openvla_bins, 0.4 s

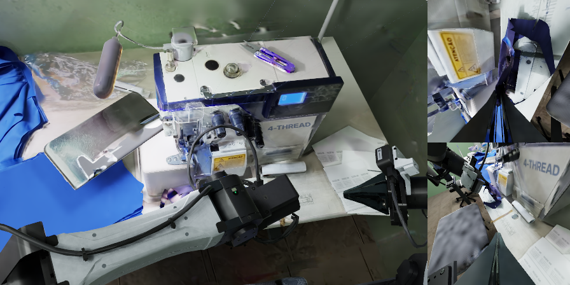R 262 99 663, -90 9 43, 25 -70 67, 0. L -8 99 680, -21 -11 97, 10 99 14, 8. Camera 709, 8 -52 -85

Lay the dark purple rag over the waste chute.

128 128 128 128 128 128 0 128 128 128 128 128 128 0
